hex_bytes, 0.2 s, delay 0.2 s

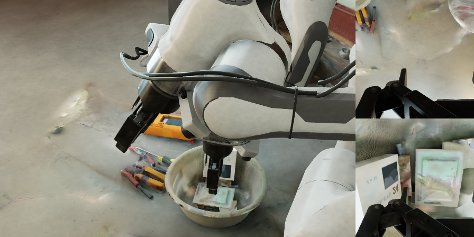R 100 824 872, 1 100 4, -22 4 -97, 88. L -79 494 644, -42 87 25, -47 3 -88, 88. Camera 896, 0 58 82, 100 0 0

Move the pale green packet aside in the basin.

80080080080280D7F0000800800800800800800003
